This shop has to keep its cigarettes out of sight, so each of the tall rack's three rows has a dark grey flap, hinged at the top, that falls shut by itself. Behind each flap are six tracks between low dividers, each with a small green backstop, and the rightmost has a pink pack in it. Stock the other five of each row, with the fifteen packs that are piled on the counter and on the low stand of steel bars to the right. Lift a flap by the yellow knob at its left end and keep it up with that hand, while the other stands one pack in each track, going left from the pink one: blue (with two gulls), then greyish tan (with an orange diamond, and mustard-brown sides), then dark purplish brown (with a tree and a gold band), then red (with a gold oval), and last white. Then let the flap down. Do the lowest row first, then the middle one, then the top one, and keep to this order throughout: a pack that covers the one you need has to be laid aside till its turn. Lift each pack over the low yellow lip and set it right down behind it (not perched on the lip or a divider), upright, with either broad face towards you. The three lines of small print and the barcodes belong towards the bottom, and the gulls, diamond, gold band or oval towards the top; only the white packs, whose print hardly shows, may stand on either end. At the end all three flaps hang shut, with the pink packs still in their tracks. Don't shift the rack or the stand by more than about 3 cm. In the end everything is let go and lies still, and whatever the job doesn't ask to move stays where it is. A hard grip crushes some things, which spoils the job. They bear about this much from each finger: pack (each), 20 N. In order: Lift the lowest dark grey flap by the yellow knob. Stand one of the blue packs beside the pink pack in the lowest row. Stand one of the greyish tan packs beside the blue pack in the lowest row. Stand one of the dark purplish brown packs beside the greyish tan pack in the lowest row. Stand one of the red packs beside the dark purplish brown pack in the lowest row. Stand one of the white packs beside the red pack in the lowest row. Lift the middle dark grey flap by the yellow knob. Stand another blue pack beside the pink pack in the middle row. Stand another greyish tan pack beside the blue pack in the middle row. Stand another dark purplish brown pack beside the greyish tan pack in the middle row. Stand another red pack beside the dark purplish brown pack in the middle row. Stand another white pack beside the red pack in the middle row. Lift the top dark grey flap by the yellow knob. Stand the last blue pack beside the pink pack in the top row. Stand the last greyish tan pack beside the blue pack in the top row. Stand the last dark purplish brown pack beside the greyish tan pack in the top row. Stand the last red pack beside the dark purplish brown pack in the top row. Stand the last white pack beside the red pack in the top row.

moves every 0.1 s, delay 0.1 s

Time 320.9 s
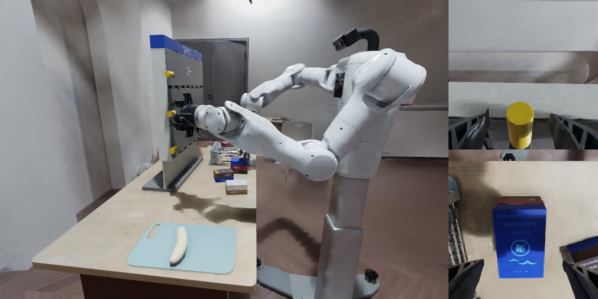C516 R520583543482598503486500401066e596487577 L449524469423500564500400500050e571554425

L496499504
L498499502
hold
hold
hold
R500500500499500499509 L500500501500500500466
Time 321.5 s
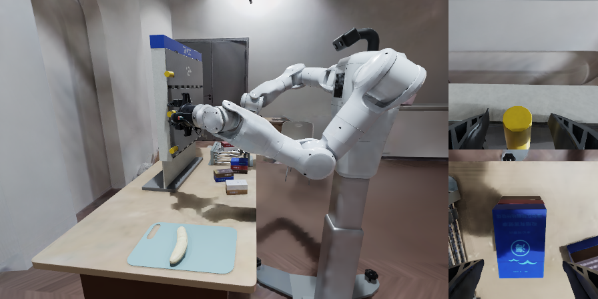C516 R520583543482598503486500401066e596487577 L447524470423500564500400500050e569554425

R500500500499500499509 L500500501500500500466
R500500499500500500505 L500500501500500500479
hold
hold
hold
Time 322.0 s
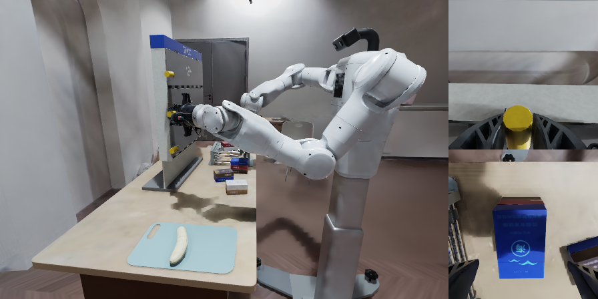C516 R520583543483598502486500401075e596487577 L447524471423500564500400500020e570554426

L506499500500500500507
L512497499
L519494497
L523491497
L527484496
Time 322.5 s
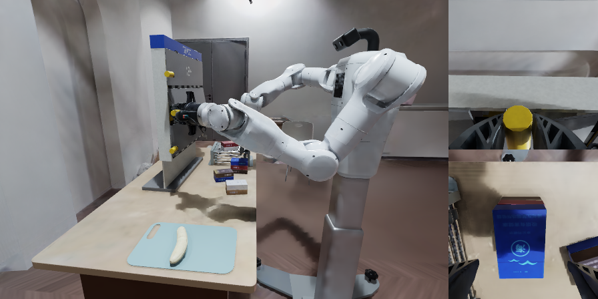C516 R520583543483598503486500401075e596487577 L452522470423501564499400500020e572555426

L529479496
R498509501499499498500 L526473496
R497518503499499495500 L521470497
R498517503500499496500 L514477498
R498520501500499496500 L509474499
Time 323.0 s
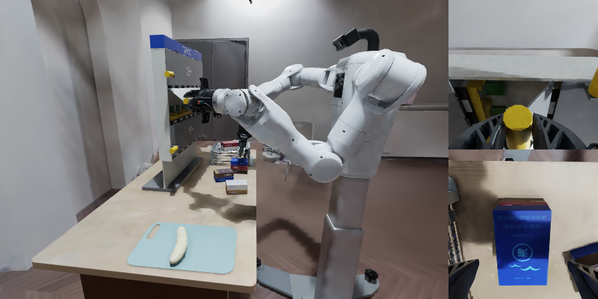C516 R519586544486599502487500401075e593488576 L464511468423500564499400500020e576557428

R497525501499498495500 L507468499
R498522501499499496500 L505468499
R499518501 L499467500
R499516500 L496470501
R500515500 L495473501e482489496
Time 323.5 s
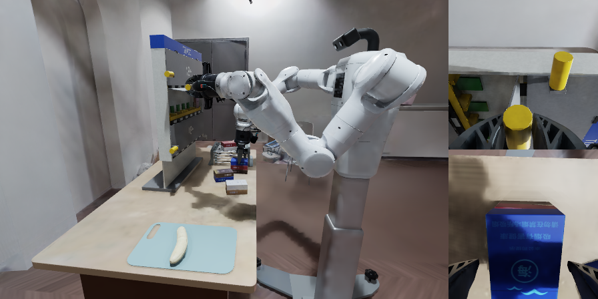C516 R518596544491600501488500401075e588491573 L466499468423501564499400500020e570553430

R500508500 L494479501e484490495
R500503499 L494484501
L494487501
L495490501
L497493501
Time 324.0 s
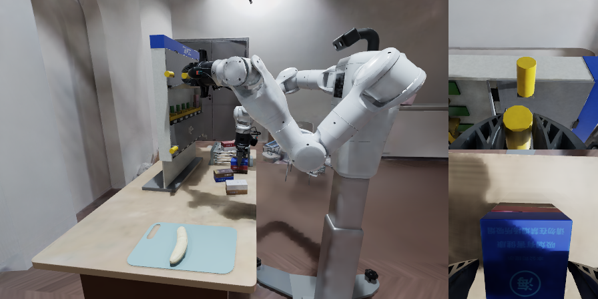C516 R518599544492600501488500401075e586493572 L463490468423500564500400500020e564549429

L497494501
L496494501
Re497495498 L495494501
Re497494498 L495494501
L497496501
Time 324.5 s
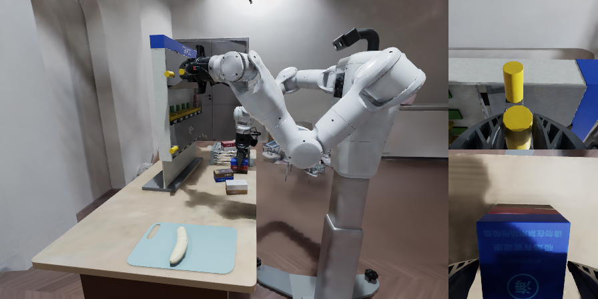C516 R518599544492600500488499401075e586492572 L461487468423500564500400500020e561546429

hold
hold
hold
hold
hold
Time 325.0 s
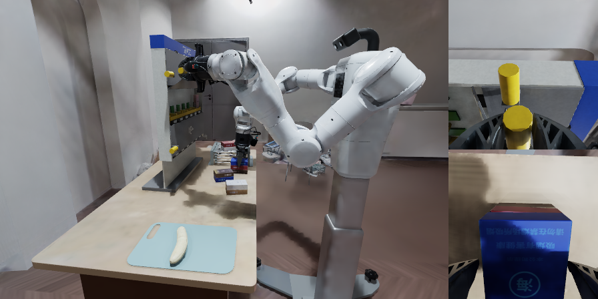C516 R518599544492600501488500401075e586492572 L460486469423500564500400500020e560545429

hold
hold
R500500500500500500494
R500500500500500500494
R500500500500500500488
R500500500500500500488
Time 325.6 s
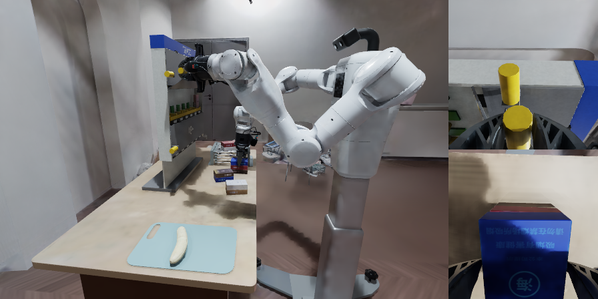C516 R518599544491600501488500401070e586491572 L460486469423500564500400500020e560545429

R500500500500500500488
R500500500500500500488
R500500500500500500488
R500500500500500500488
R500490500500500500494
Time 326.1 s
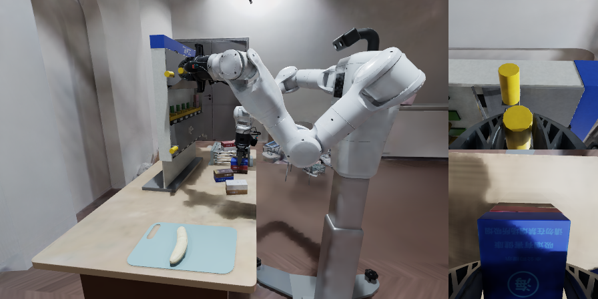C516 R518599544491600501488500401055e586491572 L460486469423500564500400500020e560545429

R499479501500500501494
R495472503502500507494
R492471504504501513504
R490468504504501517500
R489464504504501518500
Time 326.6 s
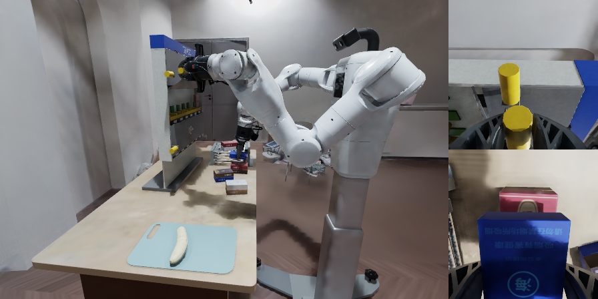C516 R516588545479598505487502401055e592488575 L460486469423500564500400500020e560545429

R486458506503502519500
R484454506503502520500
R482451508504501520500
R480449508504501520500
R477448510503501520500
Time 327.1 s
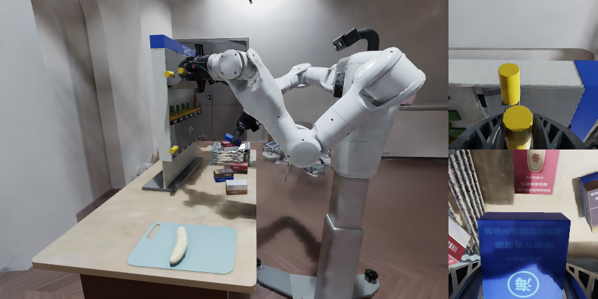C516 R507566548447584512484504401055e606486580 L460486469423500564500400500020e560545429

R477449511503501520500
R475451511503501520500
R474453511503500520500
R474456512503500520500e508508502
R474460513502500520500e505509502
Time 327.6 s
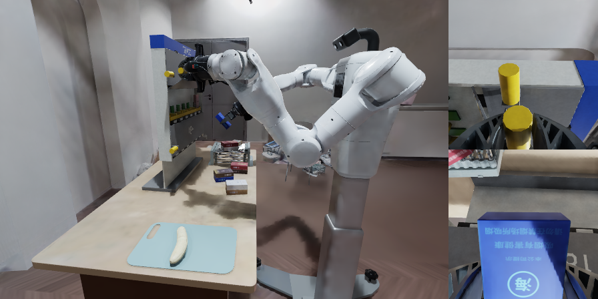C516 R494541553421559517482504402055e612486582 L460486469423500564500400500020e560545429

R475468514502500519500
R475470515502500519500
R476473513502500519500
R477477511503500519500
R479483510503500518500
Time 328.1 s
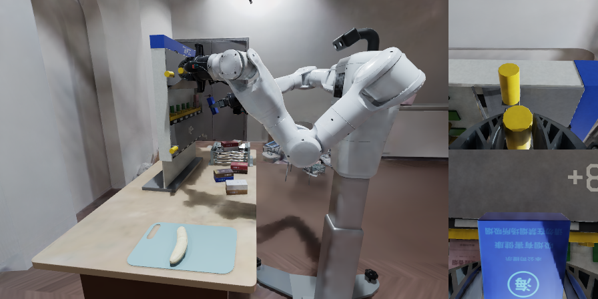C516 R480522560405525518482501402055e612489582 L460486469423500564500400500020e560545429

R481487509503499518500
R484491507502499516500
R487496507502499513500
R489499504501499508500
R492502503
